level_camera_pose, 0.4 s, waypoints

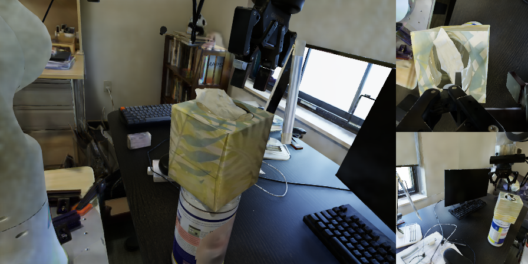R 95 95 398, -13 98 -13, 72 18 67, 60. Camera 467, 6 43 90, 99 -13 0
R524524350487598487572518567060

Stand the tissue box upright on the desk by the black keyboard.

R522539348490599490571514569060
